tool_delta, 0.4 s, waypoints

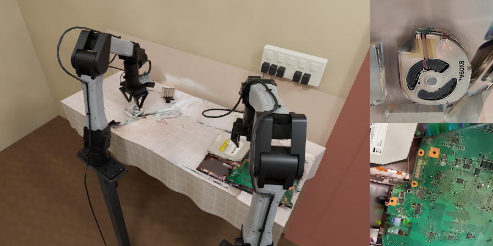R 211 646 654, 9 99 14, 96 -5 -28, 72. L -218 723 997, -3 100 -4, 73 -1 -68, 68. Camera 783, 0 64 76, 100 0 0

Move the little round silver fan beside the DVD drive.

R502501499500501500501 L501501543500501502499
